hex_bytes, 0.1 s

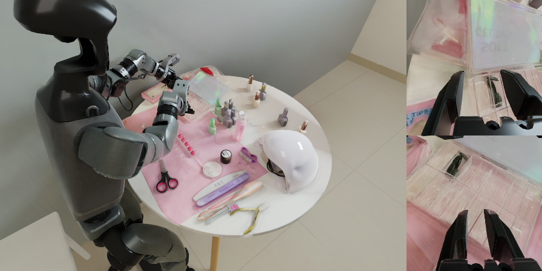R -66 602 683, 17 70 70, 97 0 -24, 19. L -80 585 803, 74 65 18, 53 -39 -76, 45. Camera 626, 0 74 67, 100 0 0

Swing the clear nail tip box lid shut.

8027FF7F77FA818806C1E8037FE7FD80080080072E
